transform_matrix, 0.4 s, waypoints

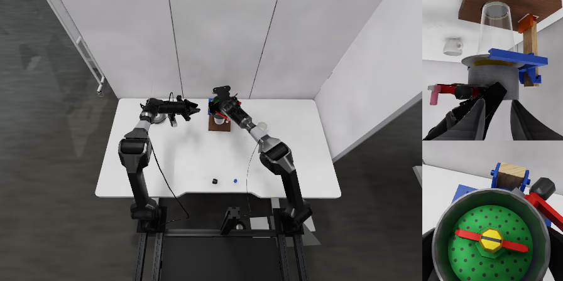R 524 4 179, 67 17 -72, 25 -97 0, 91. L 479 126 197, 35 -81 -47, 92 39 0, 22. Camera -151 46 1043, 47 0 -88, 2 -100 1
right matrix: 0.696 0.248 0.674 0.524 0.180 -0.969 0.170 0.004 0.695 0.003 -0.719 0.179; gripper: 0.091
left matrix: -0.179 0.921 0.346 0.479 0.430 0.389 -0.815 0.126 -0.885 0.002 -0.466 0.197; gripper: 0.022

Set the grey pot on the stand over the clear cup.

right matrix: 0.689 0.245 0.682 0.525 0.177 -0.969 0.170 0.004 0.703 0.004 -0.712 0.179; gripper: 0.051
left matrix: -0.177 0.921 0.347 0.479 0.431 0.389 -0.814 0.126 -0.885 0.005 -0.466 0.197; gripper: 0.023
